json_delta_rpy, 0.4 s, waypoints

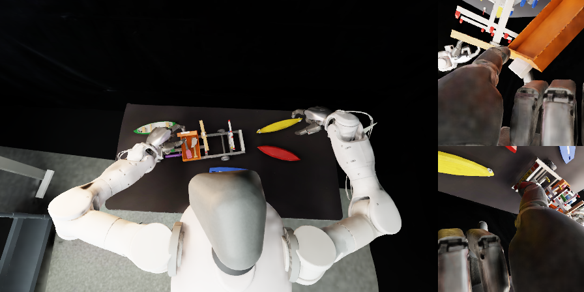R 517 -300 222, -6 36 -93, -100 -9 3, 68, tips -52 -59 196, -49 -141 200, -20 -80 98, 0 -81 92, 18 -88 81. L 458 223 191, 28 -73 -62, 94 10 31, 30, tips -43 77 191, -40 120 196, -16 79 100, 3 80 94, 21 85 83. Camera 67 45 1156, 34 1 -94, 4 -100 0

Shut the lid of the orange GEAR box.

{"right": {"position": {"x": 0.2, "y": 0.0, "z": 0.2}, "rotation": {"roll": 0.0, "pitch": 0.1, "yaw": 0.0}, "grip": 0.75, "thumb": {"thumb_x": 0.3, "thumb_y": -0.8, "thumb_z": 0.0}, "index": {"index_x": 0.0, "index_y": 0.1, "index_z": 0.0}}, "left": {"position": {"x": -57.2, "y": -8.9, "z": -29.5}, "rotation": {"roll": 0.1, "pitch": 0.2, "yaw": 0.1}, "grip": 0.35, "thumb": {"thumb_x": 0.4, "thumb_y": 0.9, "thumb_z": -0.3}, "index": {"index_x": 0.0, "index_y": -0.1, "index_z": 0.0}, "middle": {"middle_x": 0.0, "middle_y": 0.0, "middle_z": 0.1}}}
